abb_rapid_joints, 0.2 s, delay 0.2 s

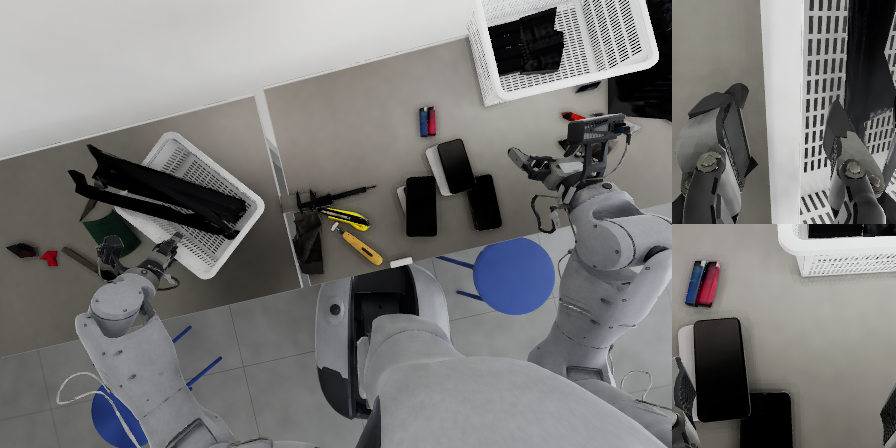R joints -88 -79 93 -126 -77 -4 63, 463 -244 203, 81 12 -57, 15 -99 1, 121. L joints 114 -54 -132 -86 18 11 -57, 252 638 61, 49 9 -87, 73 -58 36, 44. Camera 295 163 768, 1 4 -100, -1 -100 -4
T_ROB_R: MoveAbsJ [-88.2,-79.5,93.3,-125.7,-76.9,-3.9,63.3], vmax, fine, tool0;
T_ROB_R: g_MoveTo 120.6;
T_ROB_L: MoveAbsJ [113.8,-54.4,-131.9,-85.9,18.4,11.1,-56.6], vmax, fine, tool0;
T_ROB_L: g_MoveTo 44.4;

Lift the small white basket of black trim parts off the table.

T_ROB_L: MoveAbsJ [111.0,-54.1,-129.3,-82.8,19.0,10.6,-54.7], vmax, fine, tool0;
T_ROB_L: g_MoveTo 0.0;
